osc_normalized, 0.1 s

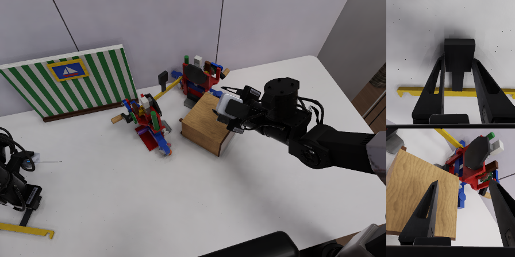R 409 -139 176, 82 43 -37, 56 -54 62, 54. L 330 386 13, -5 6 -100, -38 -92 -4, 28. Camera 58 25 663, 51 -13 -85, -26 -97 0

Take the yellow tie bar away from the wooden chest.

[0.053, 0.042, 0.008, 0.101, 0.041, -0.021, -0.15, 0.000, 0.000, 0.000, 0.000, 0.000, 0.000, 1.00]
